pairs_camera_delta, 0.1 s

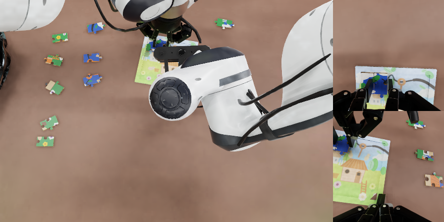R 62 -64 920, 15 -12 98, 99 -2 -15, 0. L -14 -183 957, -9 31 95, 98 19 4, 31. Camera 866, 1 -33 -94

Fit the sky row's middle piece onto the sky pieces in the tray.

R: position x=+0 y=+0 z=+0 rotation rx=+0.1 ry=-0.1 rz=+0.0 | L: position x=-1 y=-1 z=-4 rotation rx=+0.0 ry=-0.1 rz=+0.0 grip=+20
